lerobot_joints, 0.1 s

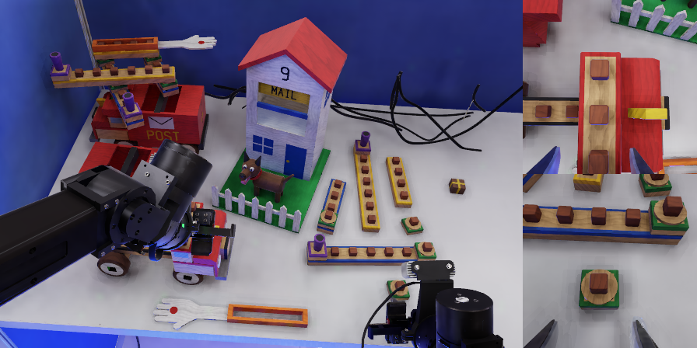R joints 9 81 20 25 5 3, 340 -267 41, 79 3 -61, 4 -100 0, 44. L joints -34 104 84 -39 -16 -23, 404 88 146, 53 -6 -85, -12 -99 -1, 44. Camera 8 -6 701, 68 -4 -73, -2 -100 3
{"right_j1.pos": 9.0, "right_j2.pos": 81.1, "right_j3.pos": 20.1, "right_j4.pos": 25.3, "right_j5.pos": 4.7, "right_j6.pos": 3.1, "right_grip.pos": 52, "left_j1.pos": -33.8, "left_j2.pos": 103.6, "left_j3.pos": 84.0, "left_j4.pos": -39.2, "left_j5.pos": -15.7, "left_j6.pos": -22.8, "left_grip.pos": 52}

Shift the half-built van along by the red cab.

{"right_j1.pos": 9.0, "right_j2.pos": 81.1, "right_j3.pos": 20.1, "right_j4.pos": 25.3, "right_j5.pos": 4.7, "right_j6.pos": 3.1, "right_grip.pos": 52, "left_j1.pos": -32.8, "left_j2.pos": 107.0, "left_j3.pos": 83.6, "left_j4.pos": -35.0, "left_j5.pos": -14.4, "left_j6.pos": -21.3, "left_grip.pos": 52}
